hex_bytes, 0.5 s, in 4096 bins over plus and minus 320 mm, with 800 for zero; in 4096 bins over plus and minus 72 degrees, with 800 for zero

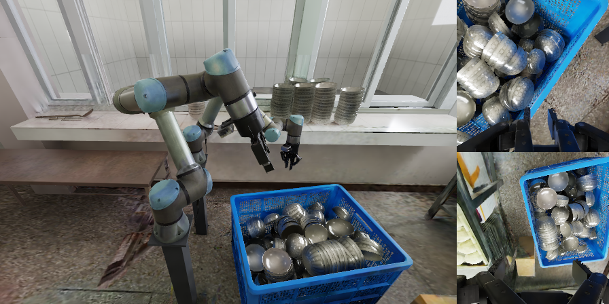R 120 325 486, 46 89 -3, 7 0 100, 88. L 376 703 993, -1 100 -8, -67 5 74, 26. Camera 612, 0 51 86, 100 0 0

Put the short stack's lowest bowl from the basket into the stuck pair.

800800800800800800000ACC66CBD47BF842A66B54
